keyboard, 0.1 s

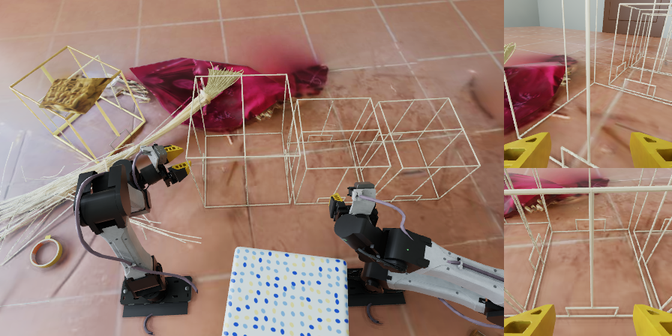R 262 760 339, -2 40 92, 100 -1 3, 52. L -214 814 499, 84 0 55, 55 -6 -83, 52. Camera 948, 0 87 49, 100 0 0

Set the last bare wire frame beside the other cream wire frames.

esc
